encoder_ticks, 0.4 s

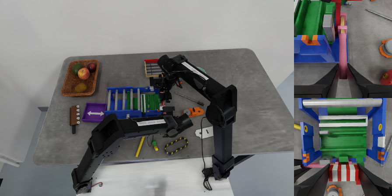R joints 26 115 108 -72 -14 -59, 368 -82 143, 2 24 -97, 100 -5 1, 48. L joints -70 123 90 -39 -39 -61, 267 -94 69, 67 -1 -74, -3 -100 -1, 12. Camera -134 23 865, 57 -4 -82, -8 -100 -1
2342,3361,3275,1224,1886,1372,48,1251,3443,3078,1605,1606,1351,12

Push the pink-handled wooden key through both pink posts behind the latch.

2342,3361,3275,1224,1886,1372,3,1261,3446,3082,1616,1605,1366,0
